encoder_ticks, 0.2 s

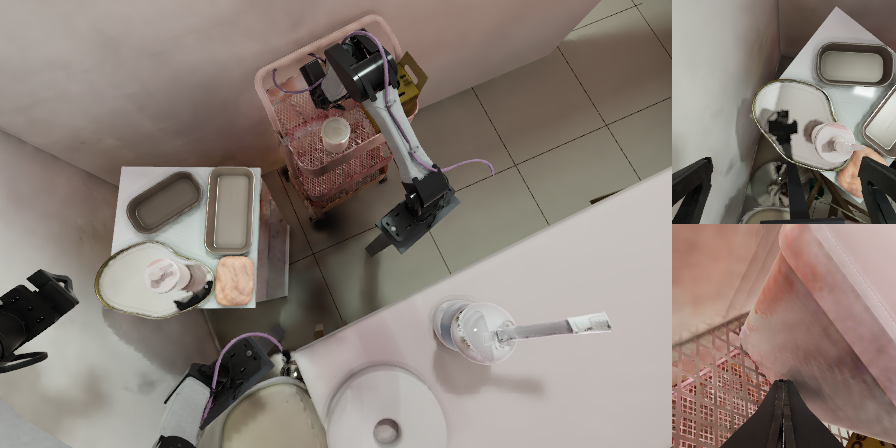R joints -6 155 80 13 49 18, 453 -482 -15, 23 -78 -58, -67 -56 48, 0. L joints 12 74 90 -80 7 12, 272 349 422, 45 -3 -89, -3 -100 1, 90. Camera 2 -3 969, 12 -14 -98, -65 -76 3
1982,3817,2960,2201,2605,2255,0,2186,2892,3074,1140,2126,2187,90

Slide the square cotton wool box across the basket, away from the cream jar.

1986,3812,2956,2195,2604,2259,0,2186,2892,3074,1140,2126,2187,90
